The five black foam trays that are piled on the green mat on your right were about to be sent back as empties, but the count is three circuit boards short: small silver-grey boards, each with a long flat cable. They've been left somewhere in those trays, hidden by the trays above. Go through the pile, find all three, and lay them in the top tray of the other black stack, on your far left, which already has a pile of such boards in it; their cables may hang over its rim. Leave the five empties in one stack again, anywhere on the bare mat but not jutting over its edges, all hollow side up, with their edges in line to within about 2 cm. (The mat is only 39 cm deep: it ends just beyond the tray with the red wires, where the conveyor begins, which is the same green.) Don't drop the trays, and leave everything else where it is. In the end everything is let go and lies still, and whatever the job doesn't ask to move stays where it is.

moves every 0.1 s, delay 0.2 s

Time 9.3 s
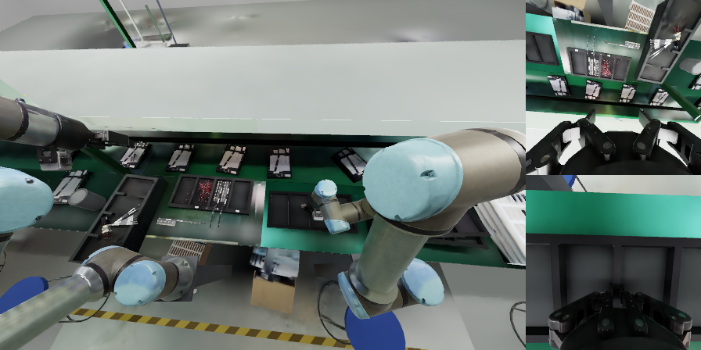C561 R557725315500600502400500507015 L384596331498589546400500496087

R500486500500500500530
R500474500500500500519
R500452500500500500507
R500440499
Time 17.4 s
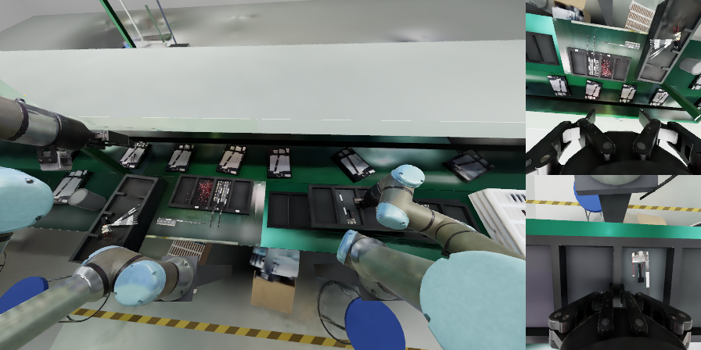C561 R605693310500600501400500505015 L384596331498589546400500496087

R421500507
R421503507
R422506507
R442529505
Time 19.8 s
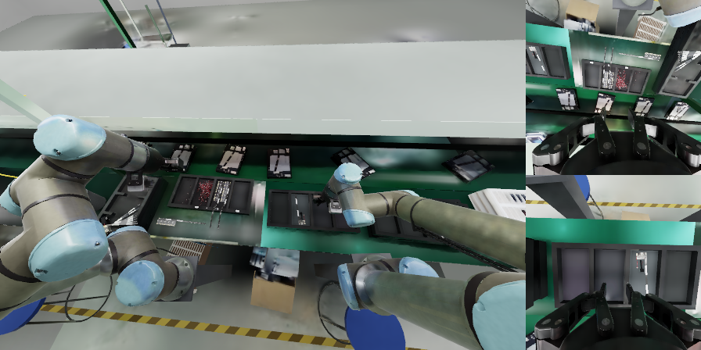C561 R569694315500600502400500507044 L419623325498593537400500496048

R578499500 L561548489494500500500
R578500500499498500500 L561548488494500500500
R578500500 L562548488494501500500
R577500499500498500500 L561548488493501500500
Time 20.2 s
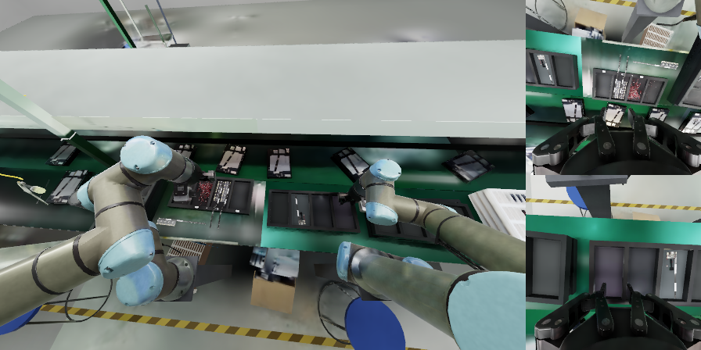C561 R597692315500600501400500505044 L441640321499595530400500497048

R577500499 L561548488493501500500
R578500497500498500500 L561548488493500500500
R578500495 L562547489494500500500
R578500489499498500500 L562547489494500500500
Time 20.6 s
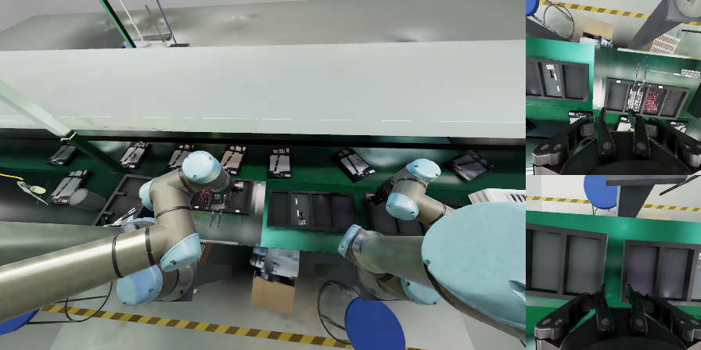C561 R626692315500600501400500503044 L463657317499598522400500497048

R576499487 L561547488494500500500
R576500484499498500500 L562547488494500499500
R576500484 L562547489494500499500
R573500484 L563546489494501500500
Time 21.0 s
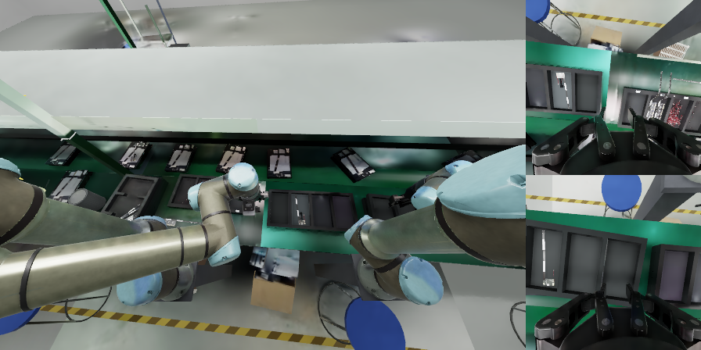C561 R654692311500600500400500501044 L486674313499599514400499497048

R568500485500499500500 L563545488494501500500
R553500488 L566540488495501500500
R540500491 L568536488495500500500
R520500496 L569526490496500500500
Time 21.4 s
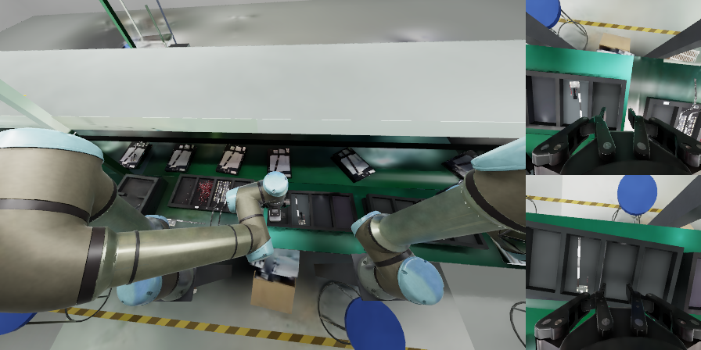C561 R679692306501600500400501499044 L508691309500600507400500498048

R508500498 L566521490496500500500
L552514492497500500500
L540510493
L520505496
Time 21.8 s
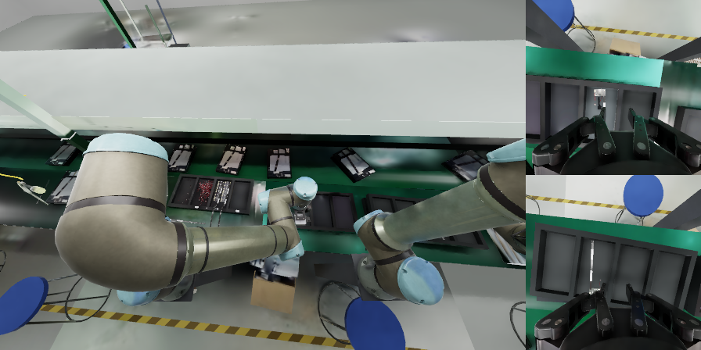C561 R687692304500600500400500499044 L532700305500600502400500498048

L509502498
hold
hold
R502506495500503500540 L502506495
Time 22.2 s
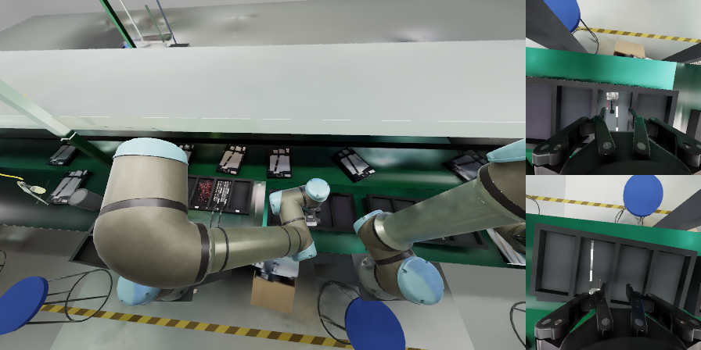C561 R687692304500600500400500499044 L540702304500600501400500498048

R505512489500506500540 L504512490499499500500
R506524486500510500540 L506522486
R505532488500513500530 L505529487499498500500
R502535493500510501518 L503532491
